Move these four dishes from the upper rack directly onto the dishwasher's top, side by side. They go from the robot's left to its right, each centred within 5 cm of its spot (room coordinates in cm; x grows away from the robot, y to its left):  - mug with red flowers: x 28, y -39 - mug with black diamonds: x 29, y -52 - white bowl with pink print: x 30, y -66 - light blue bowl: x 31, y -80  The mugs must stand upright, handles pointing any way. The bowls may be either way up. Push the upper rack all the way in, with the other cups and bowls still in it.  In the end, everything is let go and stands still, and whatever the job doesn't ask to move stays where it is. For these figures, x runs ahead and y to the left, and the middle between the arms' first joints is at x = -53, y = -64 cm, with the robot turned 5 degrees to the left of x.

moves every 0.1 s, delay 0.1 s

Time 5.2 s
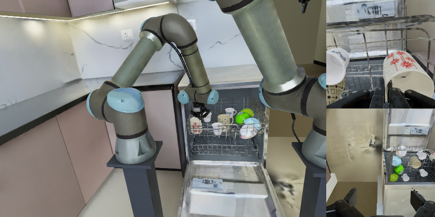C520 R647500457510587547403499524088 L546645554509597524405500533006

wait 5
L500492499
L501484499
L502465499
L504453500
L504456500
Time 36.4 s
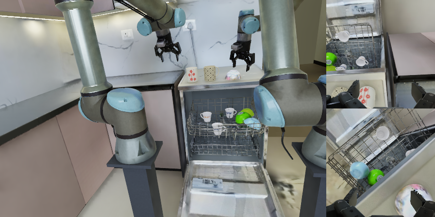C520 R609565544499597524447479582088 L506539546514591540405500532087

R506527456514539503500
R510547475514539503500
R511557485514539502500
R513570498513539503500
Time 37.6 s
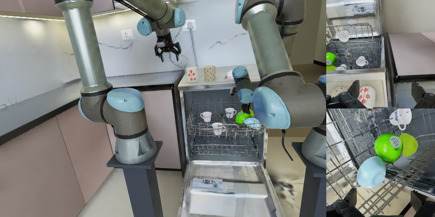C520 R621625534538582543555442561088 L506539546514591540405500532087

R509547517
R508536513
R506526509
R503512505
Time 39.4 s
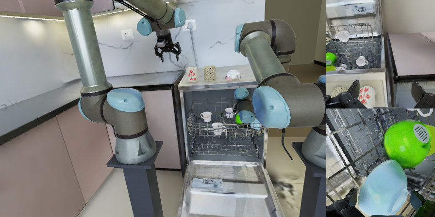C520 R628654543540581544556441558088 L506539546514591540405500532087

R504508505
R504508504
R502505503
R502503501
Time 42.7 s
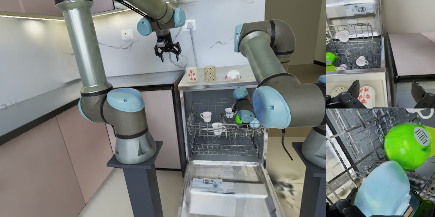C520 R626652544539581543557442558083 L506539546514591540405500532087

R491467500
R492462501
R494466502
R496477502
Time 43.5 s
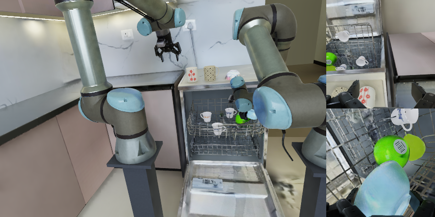C520 R622637544539581543557442558083 L506539546514591540405500532087

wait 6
R500495497
R499490493
R499476482
R500465475
R501447469498500498490
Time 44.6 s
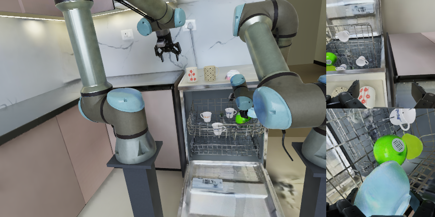C520 R621632540539581543557442558083 L506539546514591540405500532087

R502437469496499497490
R503428473492499495490
R503425480489498494490
R505422489486498492490
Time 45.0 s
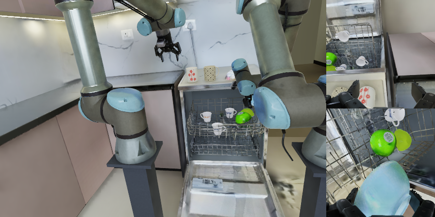C520 R622609529542582538554443562083 L506539546514591540405500532087

R505421495485497491490
R508422503485497491490
R509423507484497491490
R514436523486498492490
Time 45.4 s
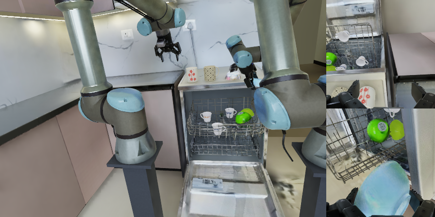C520 R625581528550583524546451574083 L506539546514591540405500532087

R517447536488498493490
R523471556493498496490
R526486565495499498490
R527502569
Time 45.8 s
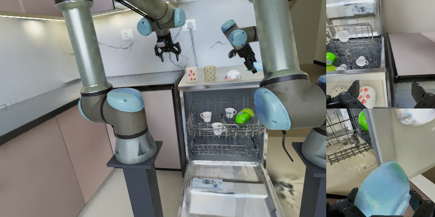C520 R631564542556581515540457581083 L506539546514591540405500532087

R525507566
R519520550
R514528537
R507532517
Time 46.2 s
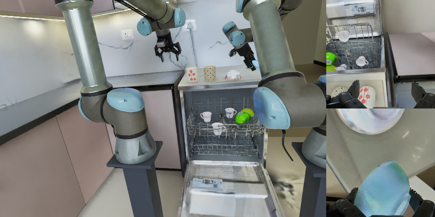C520 R639566564557581514540458581083 L506539546514591540405500532087

R504528509
R501521501
R500517500
R500509500
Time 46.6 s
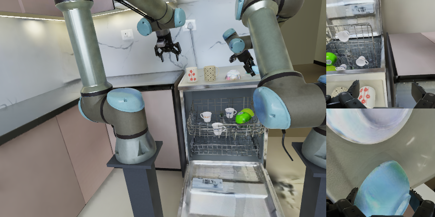C520 R640575567557581514540458581083 L506539546514591540405500532087

R500506500
R500504500500500500514
R500503500500500500505
R500503500500500500505
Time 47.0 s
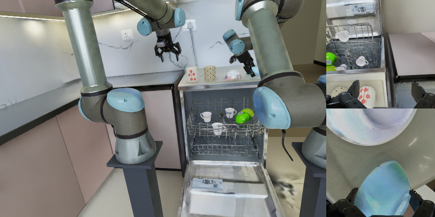C520 R640576567557581514540458581084 L506539546514591540405500532087

R500503499
R500503499
R500503499
R500502500
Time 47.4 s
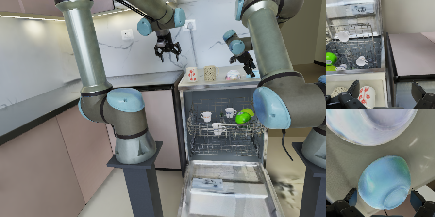C520 R640576567557581514540458581088 L506539546514591540405500532087

R500502500
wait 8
R496494499
R492488498
R482475494500499500500
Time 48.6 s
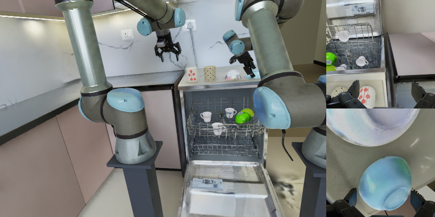C520 R640576567557581513540459582088 L506539546514591540405500532087

R474464491500498499500
R467470476499492497500
R466482463498486496500
R461494446496478494500
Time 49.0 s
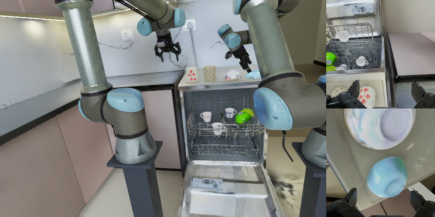C520 R631567562557580516535459584088 L506539546514591540405500532087

R457495438496475492500
R453498431495472491500
R454498430496472491500
R453499431495471491500
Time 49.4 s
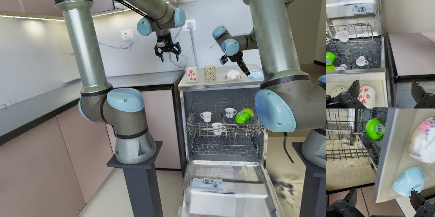C520 R616566539558576529503462592088 L506539546514591540405500532087

R452501431495471491500
R452513436495468490500
R452527441494464489500
R458550459494462488460
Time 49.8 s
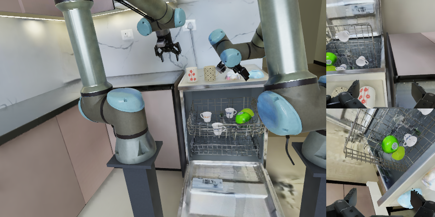C520 R599569515552572546464470588088 L506539546514591540405500532087

R463564474493462488460
R471578490494464488460
R473580495493464489460
R476582499494466489475
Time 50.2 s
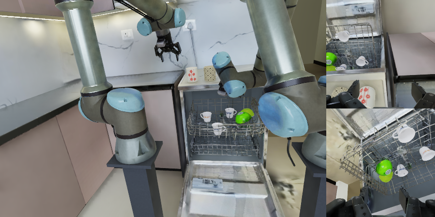C520 R586592506537569562424484563050 L506539546514591540405500532087

R478582499494468490486
R482583503496475492500
R485582507496481494500
R490574511498489497500
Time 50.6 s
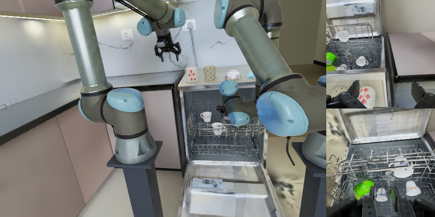C520 R579622507521570568405497532030 L506539546514591540405500532087

R493565511499494498500
R497544509
R498530506
R499512503
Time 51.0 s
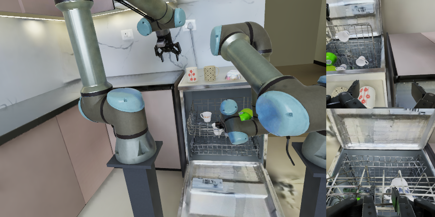C520 R576643511517571569403500524030 L506539546514591540405500532087

R499505501
R500500500
hold
R501499505
R502499510
R504499517
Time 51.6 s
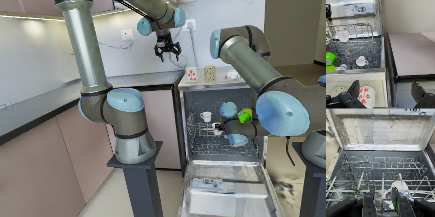C520 R576645512517571569403500524030 L506539546514591540405500532087

R505498520
R507498528
R509498534
R512498544
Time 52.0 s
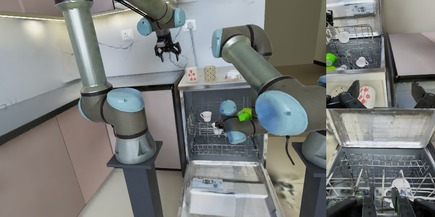C520 R578646519517571568403500524030 L506539546514591540405500532087

R513498548
R513497552
R513498552
R513498551
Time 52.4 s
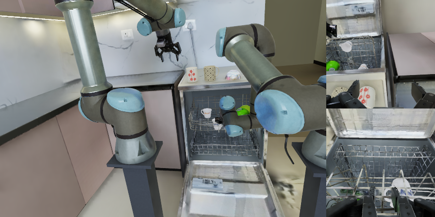C520 R582645536517571569403500524030 L506539546514591540405500532087

R514500550
R514500549
R514500550
R511500541
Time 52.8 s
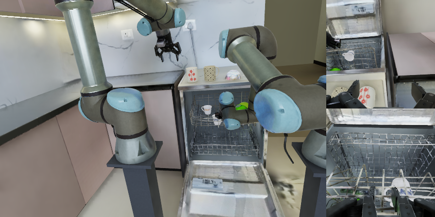C520 R587645555517570569403500524030 L506539546514591540405500532087

R509500533
R507500524
R507500522
R505500516
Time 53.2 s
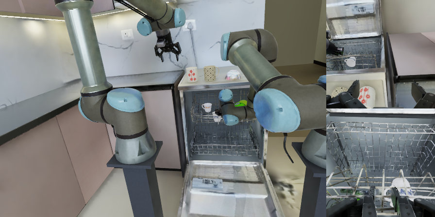C520 R590645567517571569403500524030 L506539546514591540405500532087

R503500511
R502500506
R502500505
R501500503
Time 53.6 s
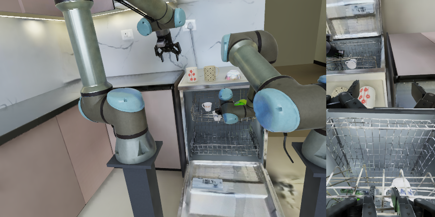C520 R591645570517571569403500524030 L506539546514591540405500532087

hold
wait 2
R499499494
R498498489
R494495474
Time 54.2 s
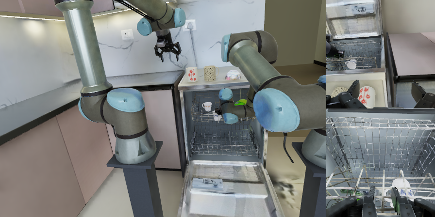C520 R591646570517571569403500524030 L506539546514591540405500532087

R489490464
R485483448500500500540
R483477441500500500540
R484476444500500500540
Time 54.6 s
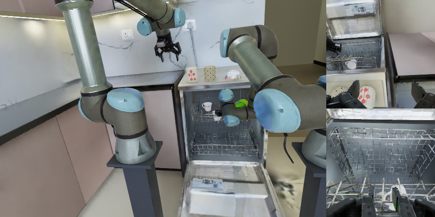C520 R588643555517571568403500524038 L506539546514591540405500532087

R486479451501500500540
R491485468501500500532
R494489478501500500519
R497494492500500500507
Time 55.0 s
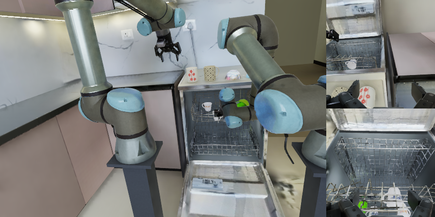C520 R583636539517571568403500525084 L506539546514591540405500532087

R498496496
R499498500
R499498500
hold
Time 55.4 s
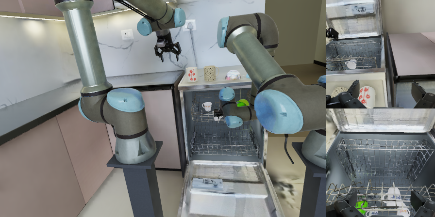C520 R583636538518571568403500525088 L506539546514591540405500532087

hold
hold
hold
hold
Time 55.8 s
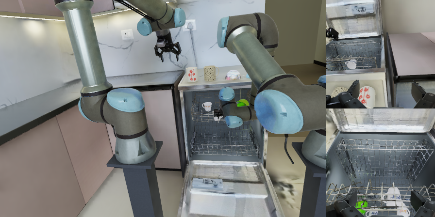C520 R583635538518571568403500525088 L506539546514591540405500532087

hold
hold
hold
hold
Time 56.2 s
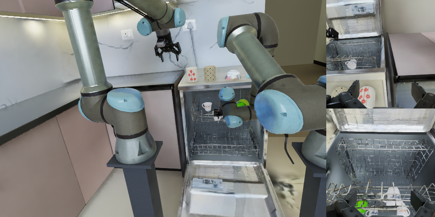C520 R583635538517571568403500525088 L506539546514591540405500532087

hold
hold
hold
hold
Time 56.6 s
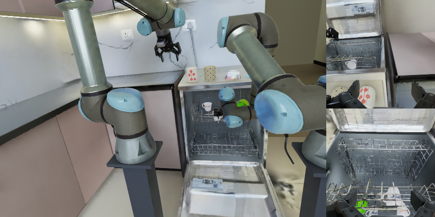C520 R583635538517571568403500525088 L506539546514591540405500532087

done
